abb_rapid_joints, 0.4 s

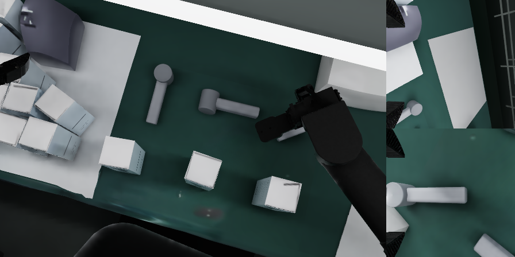R joints -30 -35 57 -90 67 12 82, 442 -235 98, 19 -27 -94, 82 58 0, 105. L joints 14 16 44 -131 -16 54 -78, 366 449 334, 75 -29 -60, -36 -93 1, 105. Camera 159 12 964, 20 6 -98, 27 -96 0
T_ROB_R: MoveAbsJ [-30.1,-34.6,56.6,-90.4,66.5,12.5,82.3], vmax, fine, tool0;
T_ROB_R: g_MoveTo 105.2;
T_ROB_L: MoveAbsJ [13.7,15.7,44.4,-131.4,-15.8,53.7,-77.6], vmax, fine, tool0;
T_ROB_L: g_MoveTo 105.2;

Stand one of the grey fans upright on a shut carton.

T_ROB_R: MoveAbsJ [-30.4,-33.1,57.2,-85.5,66.4,11.6,78.9], vmax, fine, tool0;
T_ROB_R: g_MoveTo 65.9;
